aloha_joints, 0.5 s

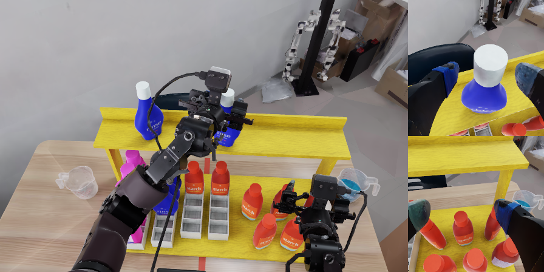R joints -20 34 15 134 32 -22 -31, 319 -247 318, 95 -11 -29, -12 -99 1, 67. L joints -72 0 40 83 -23 28 66, 465 -47 445, 89 -30 -35, -32 -95 0, 59. Camera -79 -25 940, 65 4 -76, 5 -100 0
[-1.253, -0.001, 0.705, 1.446, -0.397, 0.490, 1.148, 0.65, -0.353, 0.595, 0.257, 2.341, 0.558, -0.379, -0.549, 0.74]

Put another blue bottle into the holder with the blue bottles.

[-1.260, 0.014, 0.703, 1.419, -0.402, 0.478, 1.131, 0.66, -0.353, 0.595, 0.257, 2.341, 0.558, -0.379, -0.549, 0.75]
